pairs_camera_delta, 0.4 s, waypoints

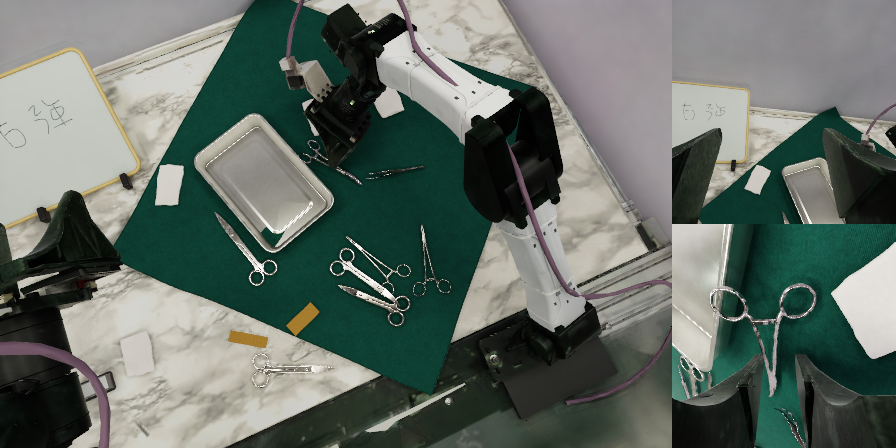R -2 -125 797, -51 48 71, 36 -63 69, 28. L -287 -3 413, -33 -94 9, 93 -34 -16, 88. Camera 774, 0 -22 -97

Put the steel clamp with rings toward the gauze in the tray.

R: position x=-5 y=+3 z=-2 rotation rx=+1.3 ry=-0.1 rz=-0.4 grip=+1 | L: position x=+0 y=+0 z=+0
